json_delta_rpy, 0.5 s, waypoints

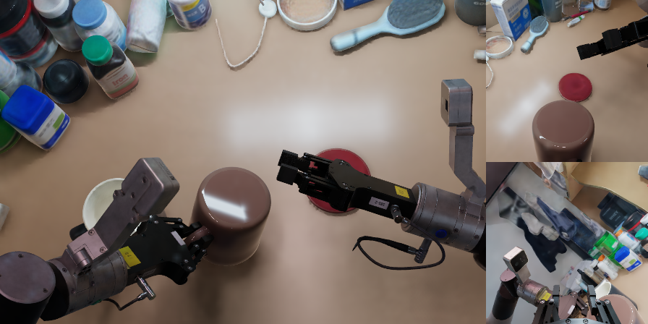R 374 -61 215, 53 80 27, 62 -15 -77, 36. L 360 74 128, 24 -61 -75, -92 -38 1, 13. Camera 139 -44 884, 36 5 -93, -28 -95 -16

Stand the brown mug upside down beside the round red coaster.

{"right": {"position": {"x": -0.1, "y": -0.2, "z": -0.6}, "rotation": {"roll": -0.1, "pitch": 0.2, "yaw": -0.1}, "grip": 0.54}, "left": {"position": {"x": 8.6, "y": -27.6, "z": -17.9}, "rotation": {"roll": -0.1, "pitch": 0.6, "yaw": -3.5}, "grip": 0.00}}
